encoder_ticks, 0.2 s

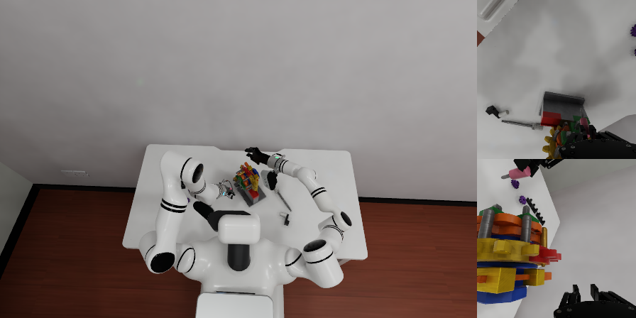R joints 38 99 74 68 93 -37 41, 526 -20 253, 55 73 -40, 32 26 91, 23. L joints -129 -80 39 -118 -176 -21 13, 353 60 207, 42 -23 -88, 61 79 9, 11. Camera -157 -18 1373, 50 3 -87, 4 -100 -2
2475,3171,2895,2817,3111,1632,2512,23,583,1140,2494,710,46,1805,2194,11

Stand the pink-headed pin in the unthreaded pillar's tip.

2475,3171,2895,2817,3111,1632,2512,23,513,1109,2498,686,27,1736,2075,0
